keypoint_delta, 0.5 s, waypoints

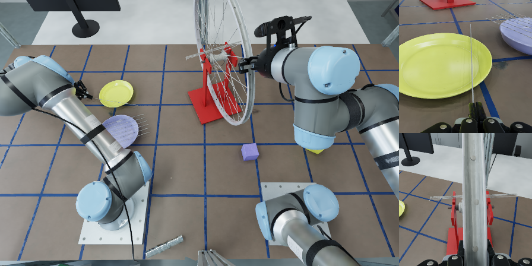R 142 451 472, -26 64 72, 94 0 34, 24. L -589 908 687, 84 52 -16, -19 0 -98, 4. Camera 942, 0 89 46, 100 0 0

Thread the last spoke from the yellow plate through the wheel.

R500500500522500508477500491 L554372478502508532494508523
